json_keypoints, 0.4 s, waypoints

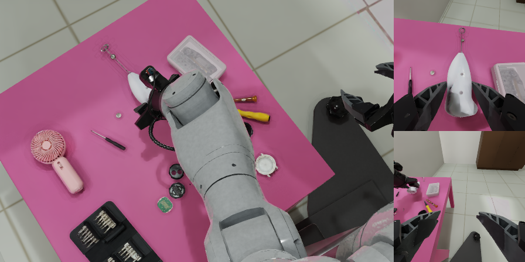R 253 -194 170, 80 14 -58, 15 -99 -3, 79. L 457 144 37, 49 15 -86, 28 -96 -1, 47. Camera 81 246 1133, 24 -13 -96, -48 -88 0
{"right": {"points": [156.4, -210.5, 239.3, 245.1, -144.9, 171.0, 260.3, -242.5, 168.5]}, "left": {"points": [398.9, 126.0, 140.9, 466.5, 111.1, 37.2, 447.9, 175.9, 37.7]}}

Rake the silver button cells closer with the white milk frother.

{"left": {"points": [401.7, 124.4, 140.2, 463.7, 129.9, 36.9, 457.2, 153.3, 37.1]}}
